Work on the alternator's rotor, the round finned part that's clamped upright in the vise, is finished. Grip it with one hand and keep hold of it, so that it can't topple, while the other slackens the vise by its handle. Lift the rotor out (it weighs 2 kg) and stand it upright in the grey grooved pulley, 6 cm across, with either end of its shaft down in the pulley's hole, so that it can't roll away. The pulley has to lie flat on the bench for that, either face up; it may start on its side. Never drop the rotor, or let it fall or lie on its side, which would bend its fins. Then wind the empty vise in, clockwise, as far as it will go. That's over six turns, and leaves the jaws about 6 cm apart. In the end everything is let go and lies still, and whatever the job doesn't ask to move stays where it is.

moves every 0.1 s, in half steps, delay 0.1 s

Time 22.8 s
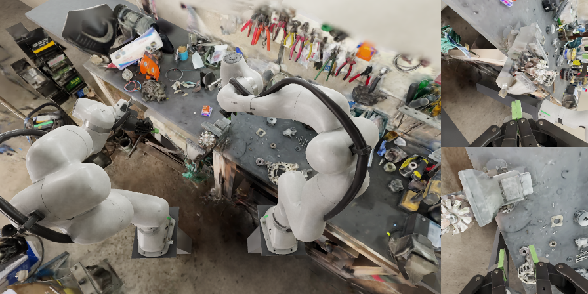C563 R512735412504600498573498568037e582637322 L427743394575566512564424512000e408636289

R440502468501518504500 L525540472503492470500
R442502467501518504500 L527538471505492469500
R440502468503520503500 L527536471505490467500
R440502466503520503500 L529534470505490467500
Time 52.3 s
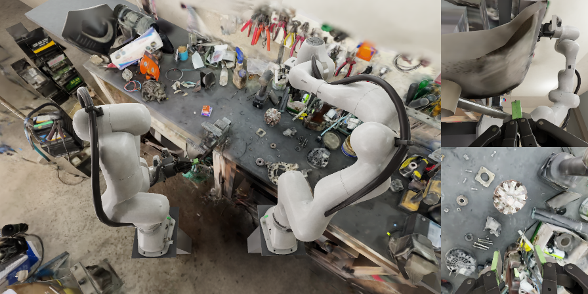C563 R594742448501600502498498600053e622656332 L476771368595494531489402515000e419657355

L537568470
L526574482
L516580491
L510584497
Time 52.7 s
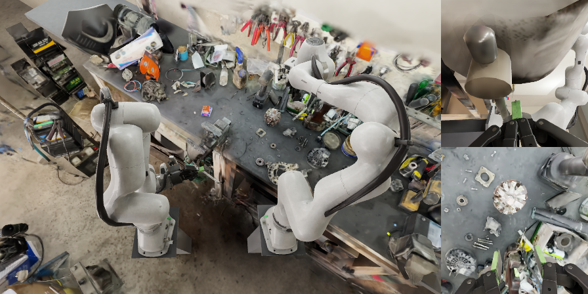C563 R594742448501600502498498600053e622656332 L480783363595494530489402515000e421671367

L498582507
L486578517
L478576525
L470568532
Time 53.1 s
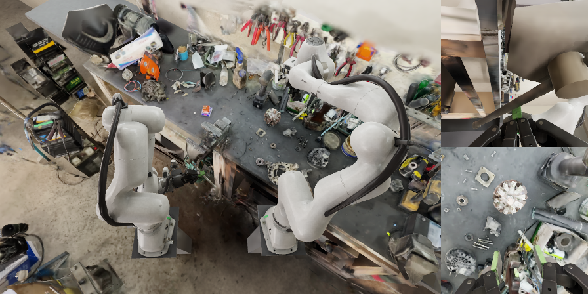C563 R594742448501600502498498600053e622656332 L479798364595495529490402516000e419686375

L462562541
L456554547
L447542553
L444530558
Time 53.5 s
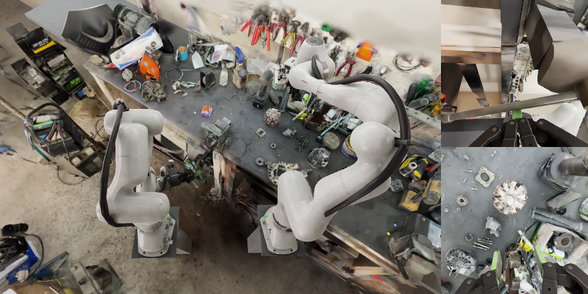C563 R594742448501600502498498600053e622656332 L471808370596495528490402516000e415695378

L441522562
L439506562
L438494565
L442484563
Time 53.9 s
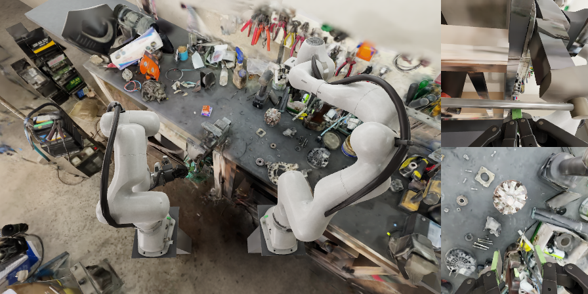C563 R594742448501600502498498600053e622656332 L461810379596495528491402516000e411697378

L461486549
L471482542
L476474539
L472468540
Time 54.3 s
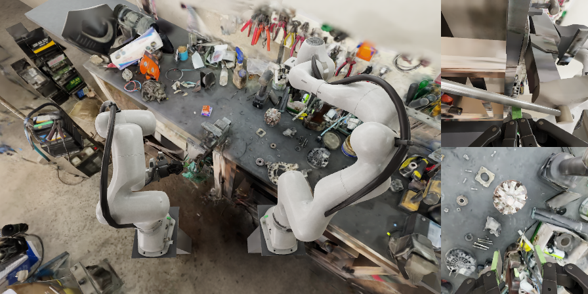C563 R594742448501600502498498600053e622656332 L455808383596496528492402516000e408694376

L476470539
L483474532501494498500
L484476530
L486476529
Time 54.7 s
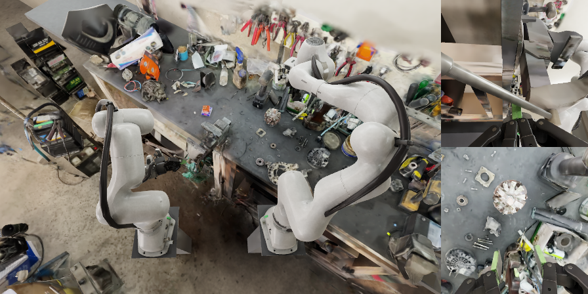C563 R594742448501600502498498600053e622656332 L452805386596497528492402516000e407691375

L486476529
L485476527
L485476527
L488480522
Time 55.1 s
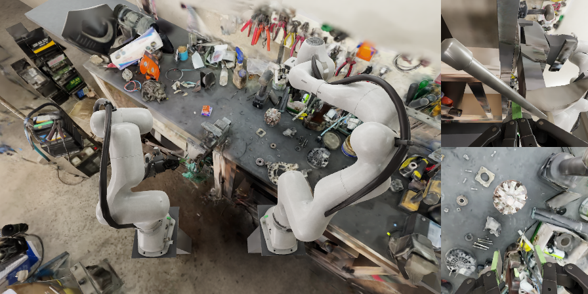C563 R594742448501600502498498600053e622656332 L450803388596497529492402516000e407689375

L493484519
L494486516
L496488516
L496488516
L496488516
L496488516
L496488516
L485462525
L475436535
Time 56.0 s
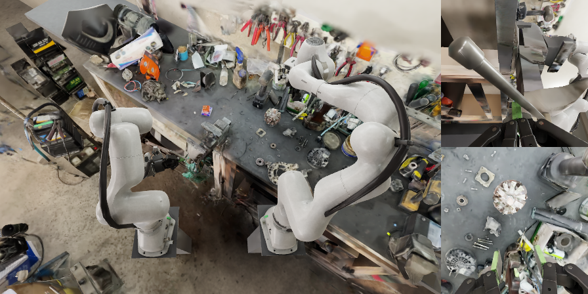C563 R594742448501600502498498600053e622656332 L449802389596497529492402516000e406686373

L473410535
L481408529
L497412511
L506410505
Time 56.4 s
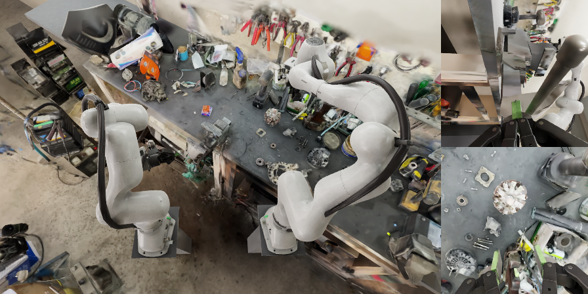C563 R594742448501600502498498600053e622656332 L445789392595498530493402516000e407674367

L518408497
L528410489
L539420476
L545430468
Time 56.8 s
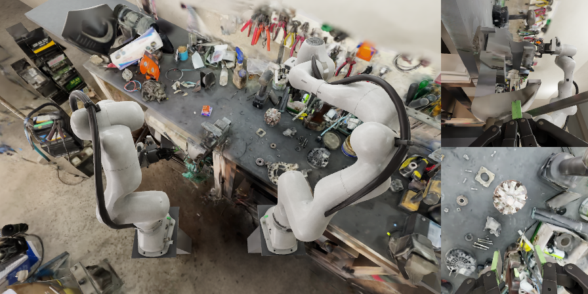C563 R594742448501600502498498600053e622656332 L449774391595497531492402516000e409661358

L552444457
L558454449
L559462447
L562478444
